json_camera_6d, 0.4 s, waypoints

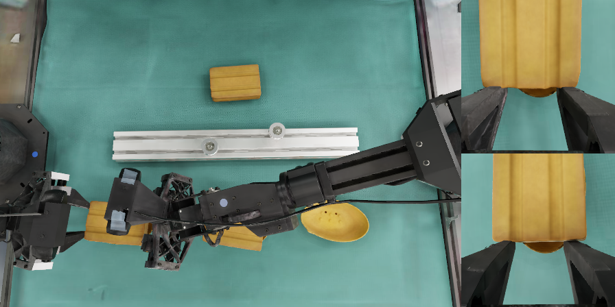R -143 130 590, -60 27 76, 10 -91 40, 38. L -266 121 594, 46 21 86, -10 98 -19, 38. Camera 681, -1 -20 -98
{"right": {"position": [-0.143, 0.130, 0.590], "rotation": [-0.798, -0.309, -0.518, 0.095, -0.913, 0.398], "gripper": 0.038}, "left": {"position": [-0.266, 0.121, 0.594], "rotation": [0.880, -0.004, -0.475, -0.097, 0.978, -0.187], "gripper": 0.038}}

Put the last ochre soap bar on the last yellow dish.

{"right": {"position": [-0.134, 0.123, 0.551], "rotation": [-0.770, -0.317, -0.554, 0.084, -0.911, 0.404], "gripper": 0.038}, "left": {"position": [-0.280, 0.114, 0.589], "rotation": [0.878, -0.005, -0.478, -0.093, 0.979, -0.180], "gripper": 0.038}}
